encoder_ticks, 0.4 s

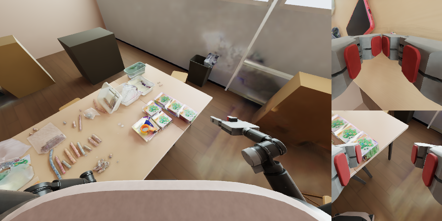R joints -105 90 -117 124 -26 -66 -157, 535 -399 326, 74 1 -67, 0 -100 -1, 105. L joints -88 -86 143 -19 -1 60 -91, 0 666 8, -43 57 -70, 42 -56 -71, 12. Torso joints 317. Base. Camera 80 -1 1009, 61 0 -79, 0 -100 0
848,3077,713,3456,1751,1302,261,105,1046,1066,3674,1827,2040,2736,1011,12,317,0,0,2048

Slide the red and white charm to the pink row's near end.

848,3077,713,3456,1751,1302,261,105,1086,1093,3704,1750,2091,2769,1002,12,317,0,0,2048
